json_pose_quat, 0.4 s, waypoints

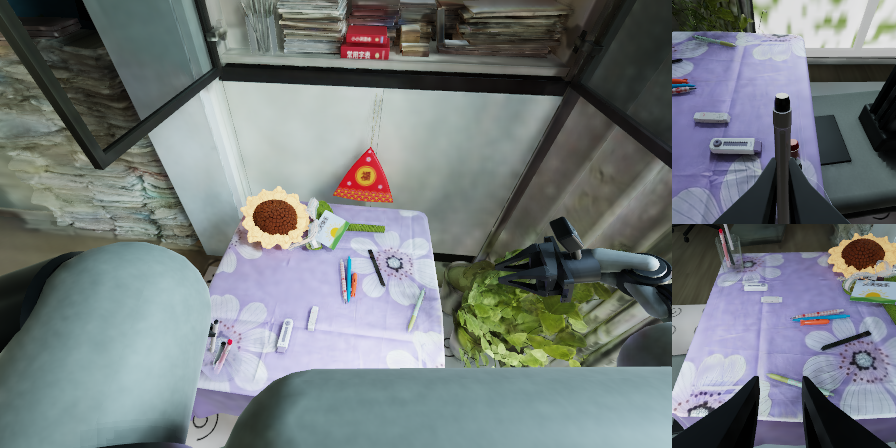R 386 -252 227, 15 91 -38, 99 -16 0, 26. L 310 291 158, -13 -91 -40, -99 14 1, 7. Base. Camera 63 62 692, 70 -1 -72, -1 -100 0
{"right": {"position": [0.386, -0.252, 0.227], "rotation": [0.361, -0.634, -0.538, -0.423], "gripper": 0.026}, "left": {"position": [0.310, 0.291, 0.158], "rotation": [0.415, 0.553, -0.629, 0.356], "gripper": 0.007}, "base": [0.000, 0.000, 0.000]}

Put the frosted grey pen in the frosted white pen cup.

{"left": {"position": [0.310, 0.291, 0.141], "rotation": [0.415, 0.553, -0.628, 0.356], "gripper": 0.000}, "base": [0.000, 0.000, -0.001]}
